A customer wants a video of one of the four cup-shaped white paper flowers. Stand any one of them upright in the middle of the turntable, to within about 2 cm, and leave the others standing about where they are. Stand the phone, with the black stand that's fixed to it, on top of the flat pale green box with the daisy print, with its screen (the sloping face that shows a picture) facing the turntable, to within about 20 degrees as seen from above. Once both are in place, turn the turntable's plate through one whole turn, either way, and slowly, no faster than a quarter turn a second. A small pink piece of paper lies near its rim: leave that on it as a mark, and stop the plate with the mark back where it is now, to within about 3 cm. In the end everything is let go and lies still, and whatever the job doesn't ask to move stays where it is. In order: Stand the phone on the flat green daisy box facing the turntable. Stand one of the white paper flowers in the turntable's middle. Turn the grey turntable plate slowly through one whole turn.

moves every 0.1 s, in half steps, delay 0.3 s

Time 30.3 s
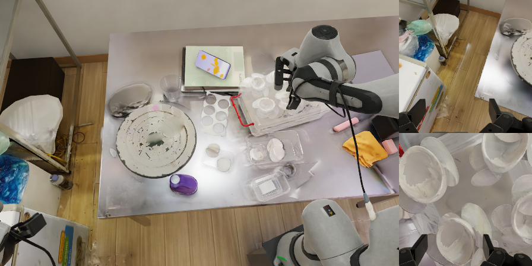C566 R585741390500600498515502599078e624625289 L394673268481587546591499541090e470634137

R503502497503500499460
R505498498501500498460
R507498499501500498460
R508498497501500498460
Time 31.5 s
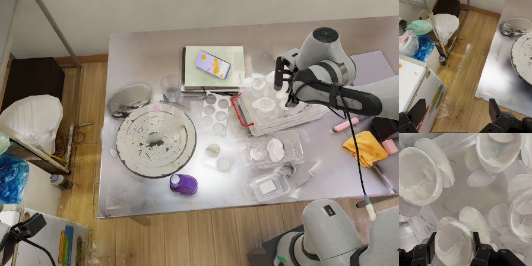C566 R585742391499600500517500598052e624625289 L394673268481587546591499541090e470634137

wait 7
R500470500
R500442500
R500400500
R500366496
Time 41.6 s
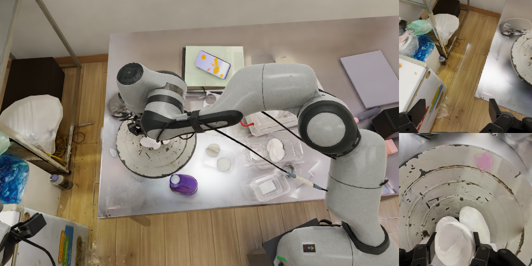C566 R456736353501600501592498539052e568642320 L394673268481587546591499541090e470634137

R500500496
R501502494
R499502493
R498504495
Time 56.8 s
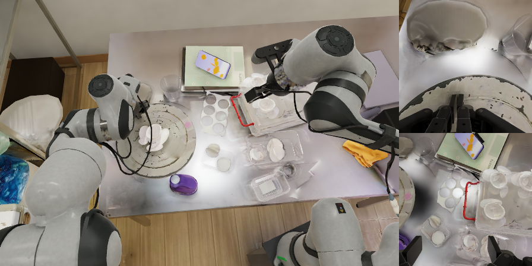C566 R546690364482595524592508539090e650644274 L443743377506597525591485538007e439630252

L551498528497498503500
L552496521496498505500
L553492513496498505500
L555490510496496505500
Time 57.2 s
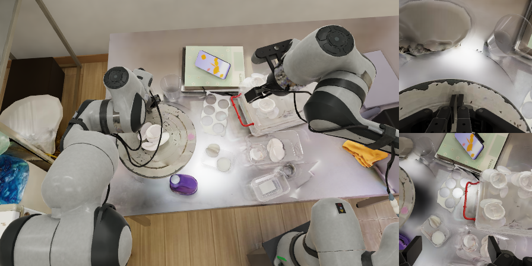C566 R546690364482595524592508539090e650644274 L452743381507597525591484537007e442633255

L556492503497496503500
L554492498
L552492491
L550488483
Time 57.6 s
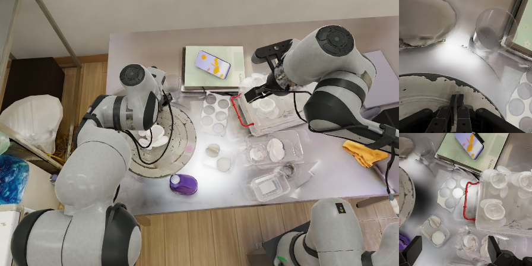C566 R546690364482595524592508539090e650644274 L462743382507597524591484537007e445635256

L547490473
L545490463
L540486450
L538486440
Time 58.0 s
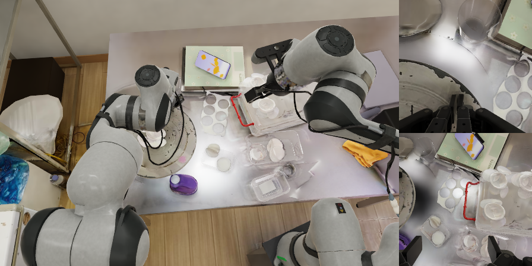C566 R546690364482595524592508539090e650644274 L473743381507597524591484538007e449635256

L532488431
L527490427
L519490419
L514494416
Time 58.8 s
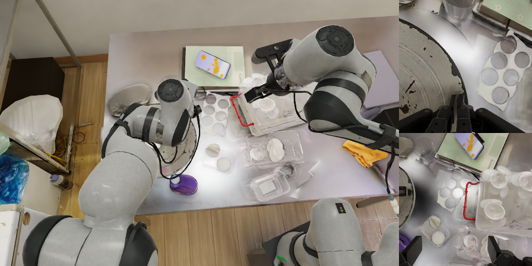C566 R546690364482595524592508539090e650644274 L488743367507597524591484538007e454628249

L475488401
L469490400
L461490403
L456488403
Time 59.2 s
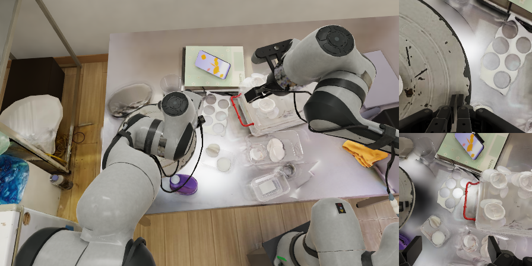C566 R546690364482595524592508539090e650644274 L490743356507597523592485537007e454622243

L448488406
L442488410
L435490416
L429490419
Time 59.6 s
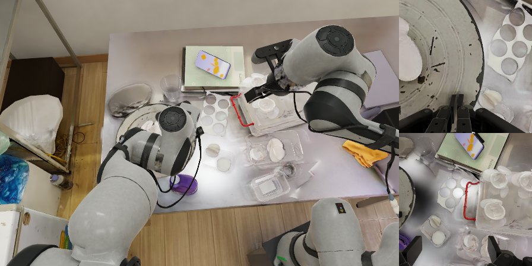C566 R545690364482595524592508539090e650644274 L488743346506597523592485537007e453617235

L424490426
L420488430
L417488436
L416488444
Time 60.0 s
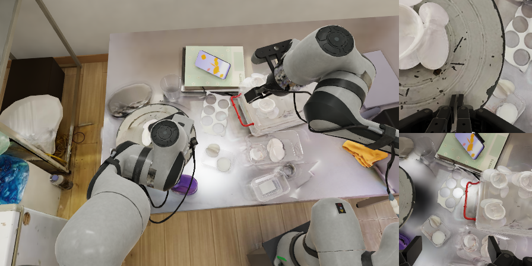C566 R545690364482595524592508539090e650644274 L481743336505597523591486538007e451613229

L414488452
L413488458
L416492468
L415494474
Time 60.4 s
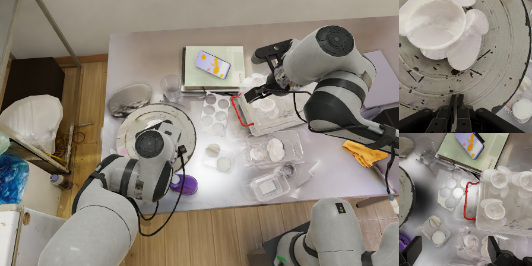C566 R545690364482595524592508539090e650644274 L471743330505597523591487539007e449611223

L418494482
L419496489
L418496496e484496491
L403496502
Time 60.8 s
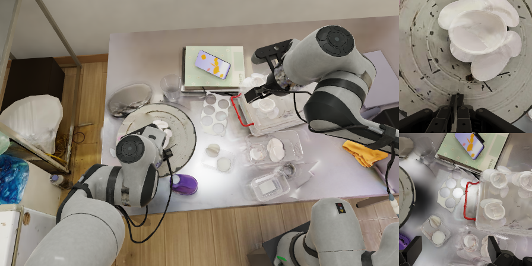C566 R545690364482595524592508539090e650644273 L460743328504597523591487539007e446610221

L403496511
L419498518
L435502532
L444506545
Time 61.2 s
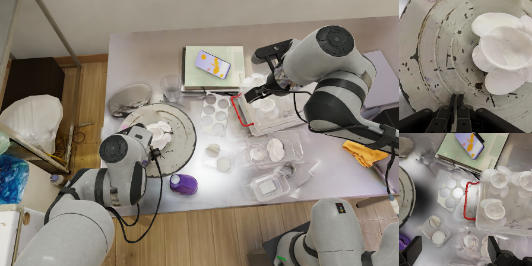C566 R545690364482595524592508539090e650644273 L450743329504597524591487539007e445610221

L450506556
L451508563
L458510564
L465514561
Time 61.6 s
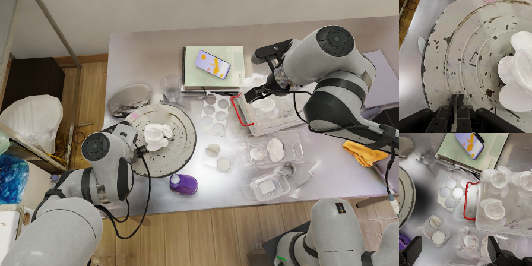C566 R545690364482595524592508539090e650644273 L439743333503597525591487539007e442611223

L473514554495502496500
L483512536495502496500
L488508525494502495500
L492506518493502497500
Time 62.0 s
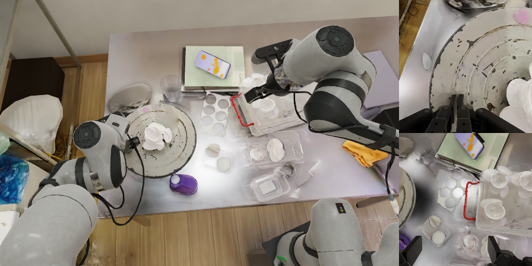C566 R545690364482595524592508539090e650644273 L433743342503597526591487539007e441613229

L493506516493502497500
L492508518495502498500
L493508521495502498500
L493510521495502498500
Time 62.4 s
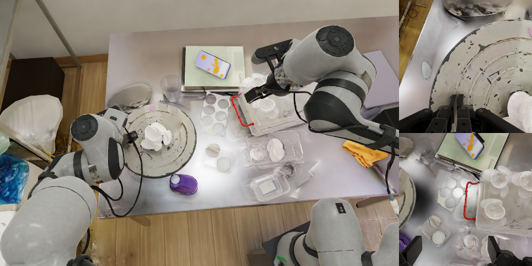C566 R545690364482595524592508539090e650644273 L432743345503597525591487539007e440615232

L493510521495502498500
L493510515495502498500
L494510508495502498500
L495508502493502497500
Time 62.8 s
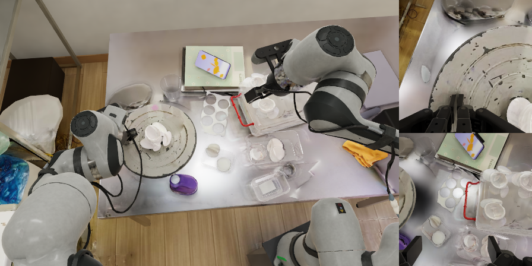C566 R545690364482595524592508539090e650644273 L431743348503597526591487539007e440616234

L496508500493502497500
L500500500500500500500
hold
hold
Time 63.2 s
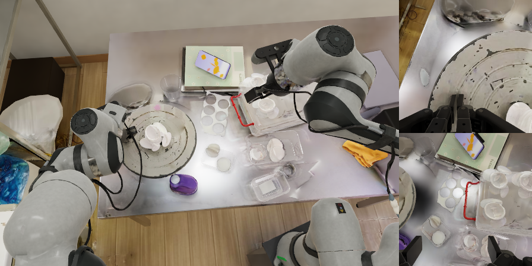C566 R545690364482595524592508539090e650644273 L431743349503597526591487539007e440616235

hold
hold
hold
hold
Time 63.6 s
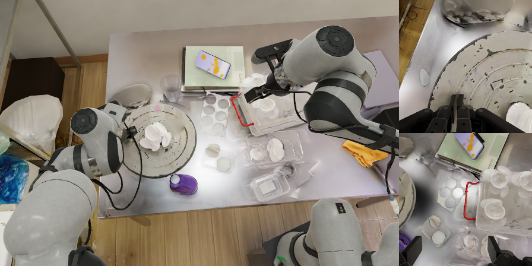C566 R545690364482595524592508539090e650644273 L431743350503597526591486539007e440616234

hold
L501476498
L501454498
L498428495
L495402491
L479374475500500500524
L465360460500500500524
L450352440500500500540
L442350425499502502536
L438358415499502502540
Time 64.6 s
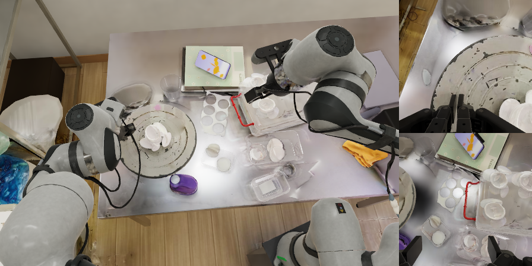C566 R545690364482595524592508539090e650644273 L430735349504597526591486539014e440614230

L440364409499502502536
L451386420499502502534
L461406432499504502522
L474436451501504503511
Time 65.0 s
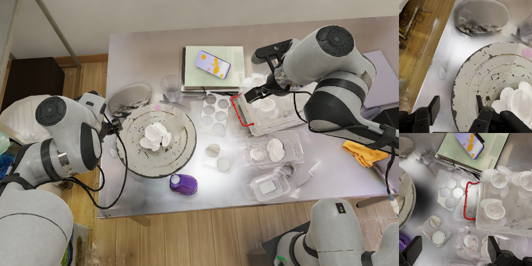C566 R545690364482595524592508539090e650644273 L422715341504597526590486540068e440608216

L485460465
L492474474
L494480480
L493476481
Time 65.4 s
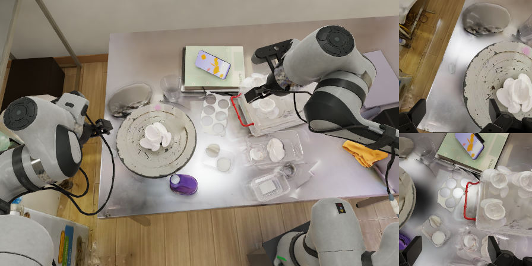C566 R545690364482595524592508539090e651644273 L417706335504596526590485541089e440606207

L494474484
L494474484
L495480487
L498488490
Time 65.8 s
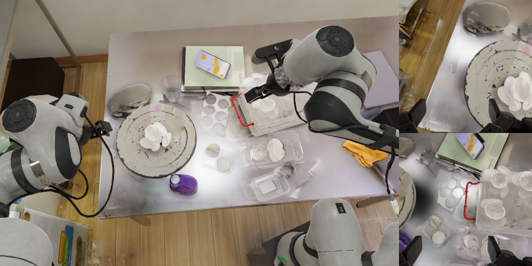C566 R545690364482595524592508539090e651644273 L417706334504597526590486540089e441606206

L501498494
L503504499
L503506503
L500506504
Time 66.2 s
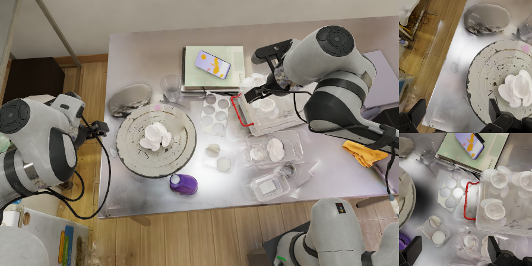C566 R545690364482595524592508539090e651644273 L416702332503596526591486539089e441606203

L499502506
L498502505
L498502505
L498502505
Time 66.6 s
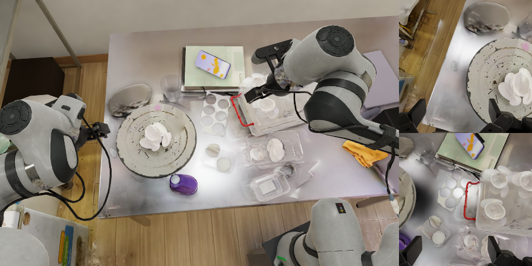C566 R545690364482595524592508539090e651644273 L417703332503597526591487539089e441606203

L499502506
L499502506
L499502506
L499502506
L499502506
L499502506
L499502506
L499502506
L499500506
L499498506
L500498504
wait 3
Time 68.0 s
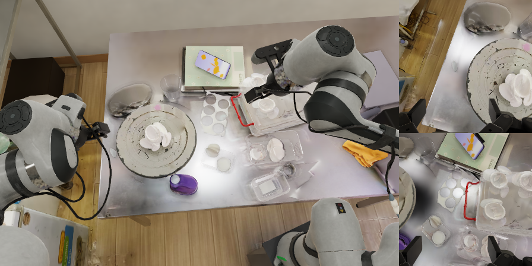C566 R545690364482595524592508539090e651644273 L416703332503597526591487539089e441606203

hold
hold
hold
hold
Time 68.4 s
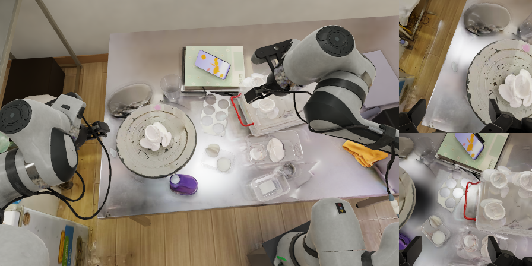C566 R545690364482595524592508539090e651644273 L416703333503597526591487539089e441606203

hold
hold
hold
hold
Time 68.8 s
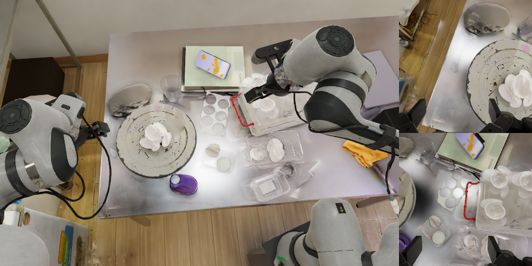C566 R545690364482595524592508539090e651644273 L416703333503597526591487539089e441606203

hold
hold
hold
hold
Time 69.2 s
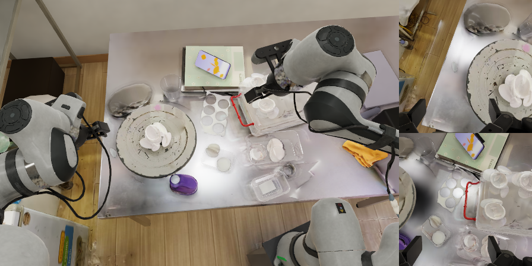C566 R545690364482595524592508539090e651644273 L416703333503597526591487539089e441606203

done
